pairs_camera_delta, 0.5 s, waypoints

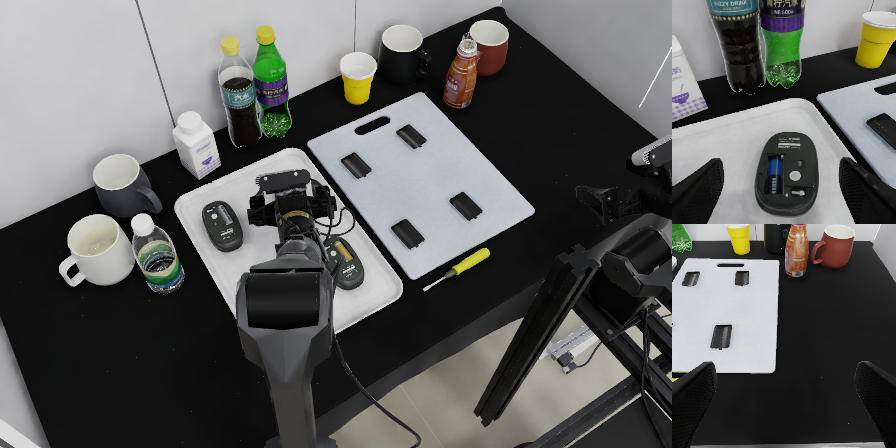R 421 -70 985, -45 -31 84, 85 -42 30, 101. L -82 -56 1104, -16 -46 88, 98 -15 10, 83. Camera 952, 0 -56 -83

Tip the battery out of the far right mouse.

L: position x=+1 y=-7 z=+3 rotation rx=+1.3 ry=-0.5 rz=-0.1 grip=-1
